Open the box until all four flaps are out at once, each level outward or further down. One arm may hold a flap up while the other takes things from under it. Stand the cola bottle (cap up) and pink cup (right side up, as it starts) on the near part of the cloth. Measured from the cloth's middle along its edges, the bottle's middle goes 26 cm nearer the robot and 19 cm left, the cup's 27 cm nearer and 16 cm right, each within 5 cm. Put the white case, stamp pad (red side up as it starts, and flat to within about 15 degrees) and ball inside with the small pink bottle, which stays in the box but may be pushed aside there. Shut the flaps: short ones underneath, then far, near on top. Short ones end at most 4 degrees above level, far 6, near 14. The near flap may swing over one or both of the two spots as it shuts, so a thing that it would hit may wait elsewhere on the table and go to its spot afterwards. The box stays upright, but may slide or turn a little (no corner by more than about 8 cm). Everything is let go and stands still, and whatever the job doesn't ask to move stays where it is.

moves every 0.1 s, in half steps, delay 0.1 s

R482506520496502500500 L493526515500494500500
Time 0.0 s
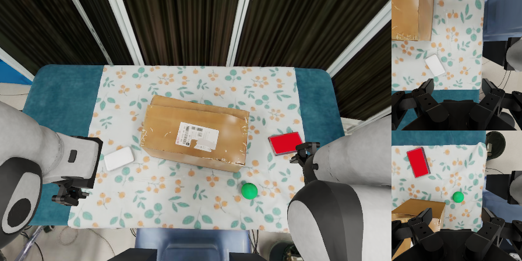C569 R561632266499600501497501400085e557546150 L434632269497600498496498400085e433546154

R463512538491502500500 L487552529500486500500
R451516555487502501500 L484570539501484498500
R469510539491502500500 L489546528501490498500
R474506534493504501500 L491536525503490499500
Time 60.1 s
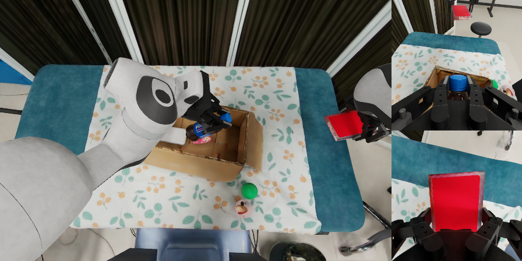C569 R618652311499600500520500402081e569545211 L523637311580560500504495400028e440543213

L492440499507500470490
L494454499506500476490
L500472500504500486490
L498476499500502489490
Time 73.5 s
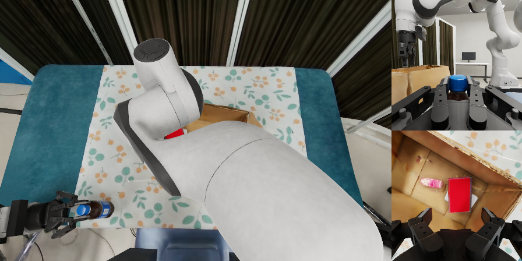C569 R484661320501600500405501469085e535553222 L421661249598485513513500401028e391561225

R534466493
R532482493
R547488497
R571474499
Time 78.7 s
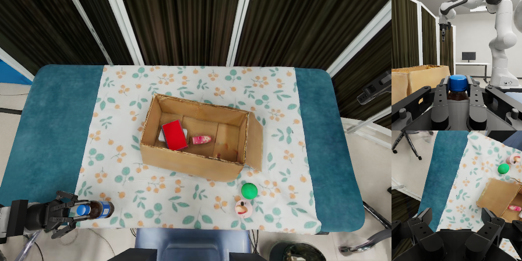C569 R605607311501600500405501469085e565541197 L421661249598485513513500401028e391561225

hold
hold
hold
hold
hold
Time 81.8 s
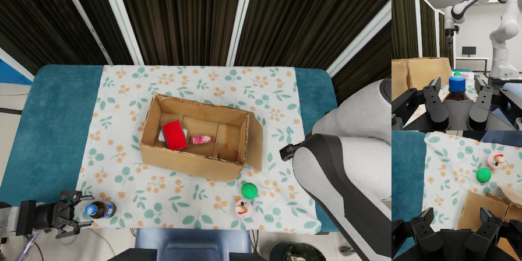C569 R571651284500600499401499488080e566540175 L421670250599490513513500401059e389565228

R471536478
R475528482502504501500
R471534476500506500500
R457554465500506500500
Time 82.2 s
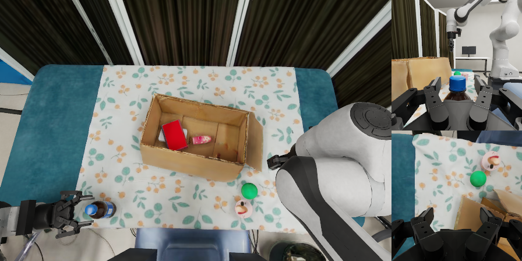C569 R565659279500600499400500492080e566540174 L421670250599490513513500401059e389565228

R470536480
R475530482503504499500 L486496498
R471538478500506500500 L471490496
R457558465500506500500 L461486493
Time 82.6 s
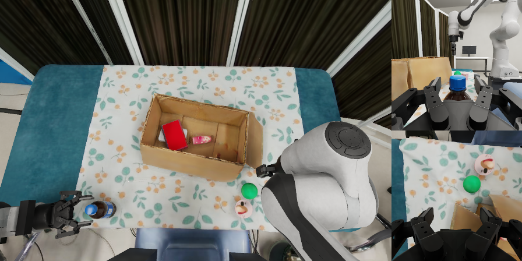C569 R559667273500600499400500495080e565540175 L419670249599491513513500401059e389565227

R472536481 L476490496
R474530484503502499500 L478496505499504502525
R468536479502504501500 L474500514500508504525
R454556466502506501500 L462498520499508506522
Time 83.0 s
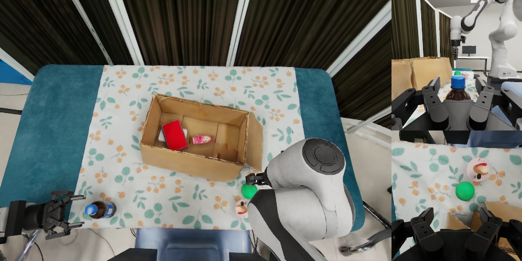C569 R553675269500600499400500498080e564539178 L413669250599493511511501401072e388565227

R470536480 L475498511499506502512
R491508496 L486510527501510507500
R501494503 L487522549503516512500
L479526570503520519500
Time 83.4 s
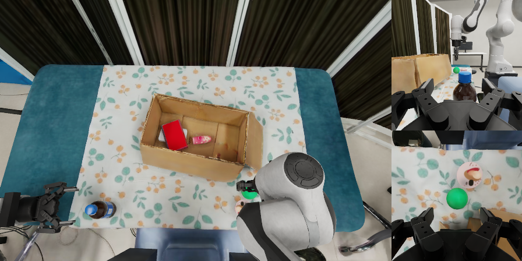C569 R549680266500600500400500500080e562539181 L409671257600500504504502400085e389566229

L480526568500520515500
L477528560500516515500
Re490500498 L475526559502518516500
Re489500500 L480526563503520519500
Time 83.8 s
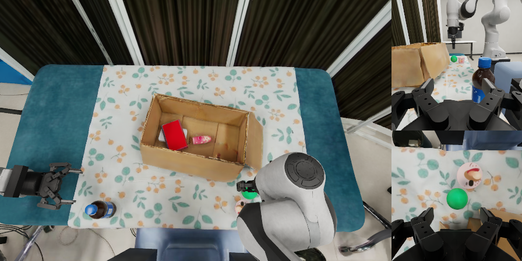C569 R549680266500600500400500500080e562539180 L405676270599512491490503400085e391570235

L485524563503520519500
L486526560502518516500
L491526559502518516500
L495524564503518517500
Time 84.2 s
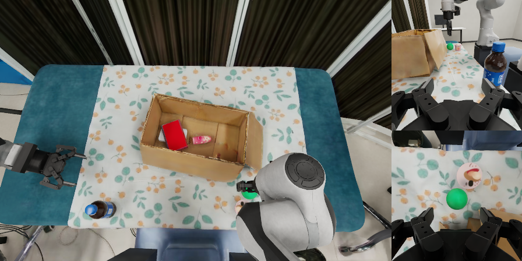C569 R549680266500600500400500500080e562539180 L402681283594526478477502403085e393574242

L501522560506518516500
L511520558506518516500
L514524557506518516500
L518520557506518516500
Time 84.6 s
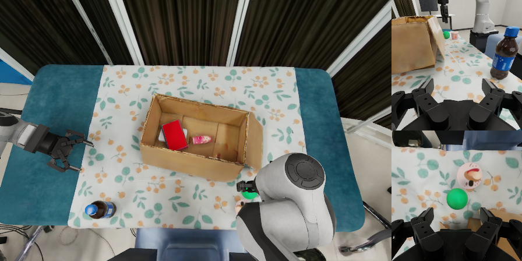C569 R549680266500600500400500500080e561539180 L405686296587538468464504407085e397579247

L525518555509518515500
L529518553509518513500
L532518552509516513500
L536520551509516515500
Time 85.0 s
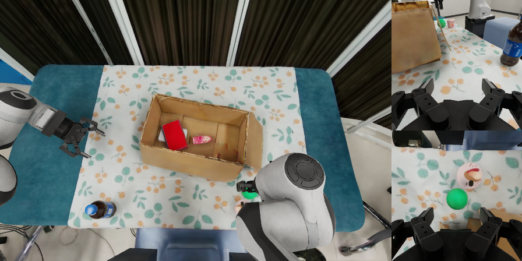C569 R549680266500600500400500500080e561539180 L412690308577549460451505413085e403581252

L539518550510518516500
L540516551511518514500
L523510532506510507500
L519512531505510509500
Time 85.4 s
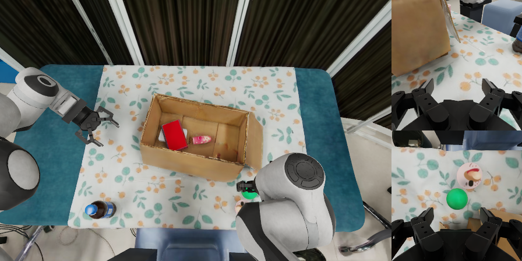C569 R549680266500600500400500500080e561539180 L420693318567559456441506419085e409583256

L522514539508514510500
L543514559512518517500
L533510535507510510500
L519514531506510507500
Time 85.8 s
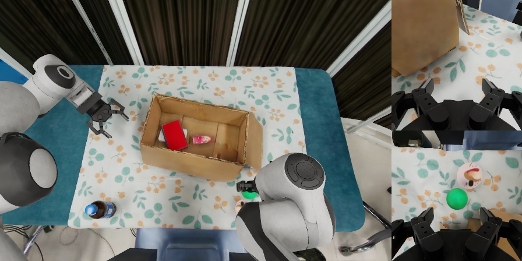C569 R549680266500600500400500500080e561539180 L428695326557568453433506426085e414587259

L516514538509512509500
L542518558510518516500
L539510535506512511500
L523510532505510509500
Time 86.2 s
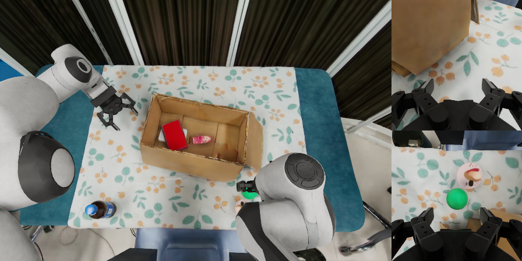C569 R549680266500600500400500500080e561539180 L436698334547574452425504434085e420591262

L510512540509512509500
L533514554511516514500
L536512536506510511500
L517510525503506508500
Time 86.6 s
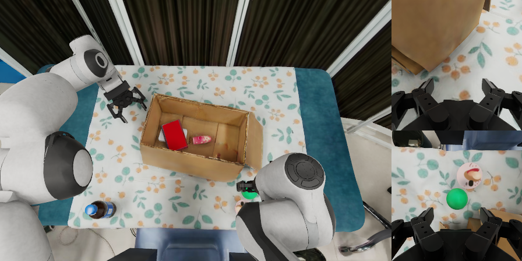C569 R549680266500600500400500500080e561539180 L442700342537581454419503441085e425596265

L500508524505506504500
L512506527506508505500
L521506521504508506500
L510506516502506505500
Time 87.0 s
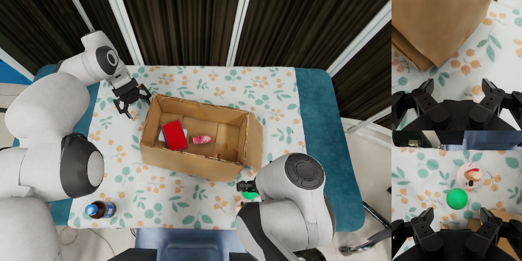C569 R549680266500600500400500500080e561539180 L444702347532583455417502445085e428600266

L501504513501504503500
L501504512501502503500
L504502511503504503500
L506502511502504505500
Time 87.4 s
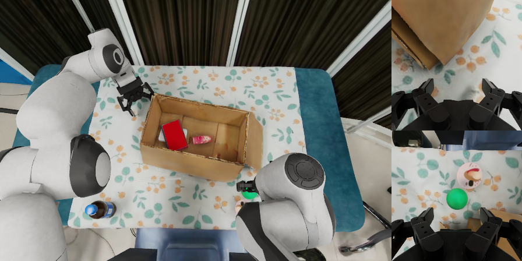C569 R549680266500600500400500500080e561539180 L446702349529585455415501447085e430604267

L503504512
L500504509
L495502502
L494498499
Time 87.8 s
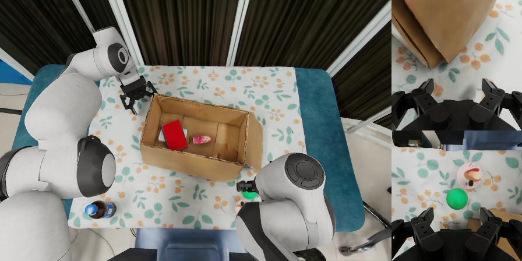C569 R549680266500600500400500500080e561539180 L447703351527585456414500448085e431606267

L496498500
L496498498
L496498498
hold
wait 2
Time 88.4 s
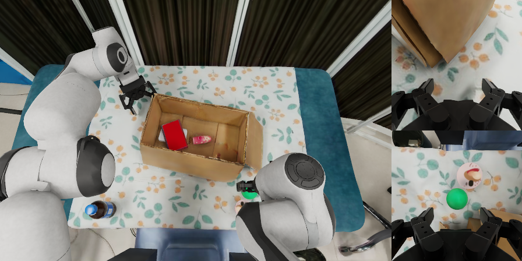C569 R549680266500600500400500500080e561539182 L446703351527585455415500448085e431606267

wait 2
R500528500
R499556502
R498574504
R498564504
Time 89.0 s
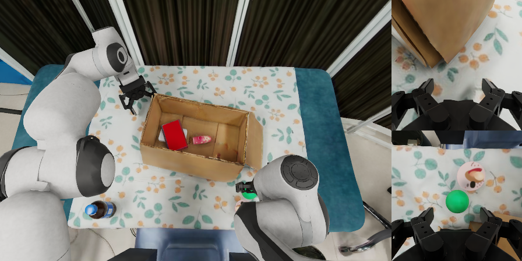C569 R549689266500600499400500500080e559539190 L446703350527585455415500448085e431606267

R498538504
R501528503
R499526502
R499528502
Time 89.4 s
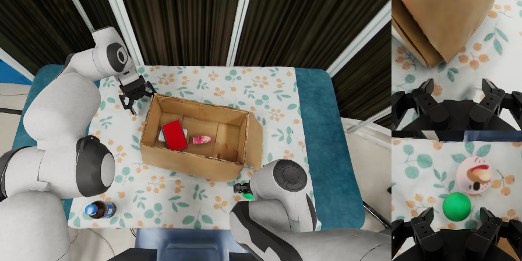C569 R549696266500600500400500500080e556541202 L446703350527585455415500448085e431606267

R499518502
R499512502
R500510500
R498516499
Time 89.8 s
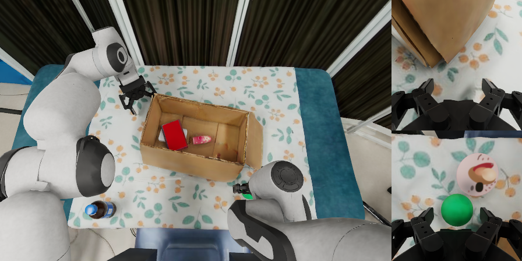C569 R549700266500600500400500500080e554543207 L446703350527585455415500448085e431606267

R497516501
R498514504
R499510502
R500506500500500500460
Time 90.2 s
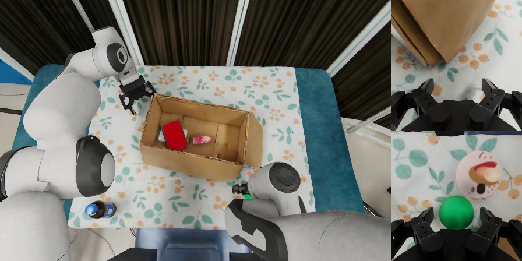C569 R549703266500600500400500500080e553544210 L446703350527585455415500448085e431606267

R500500500500500500460
R499498502500500500460
R500498500500500500460
R500498500500500500460
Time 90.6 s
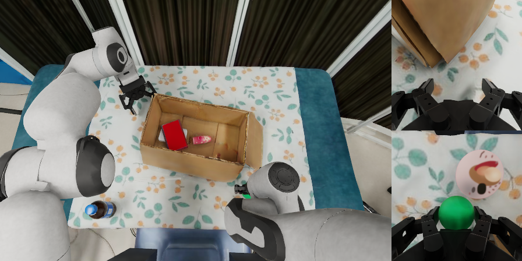C569 R549703266500600499400500500049e553544211 L446703350527585455415500448085e431606267

R500500500500500500460
R500500500500500500460
R500500500500500500460
R500500500500500500460
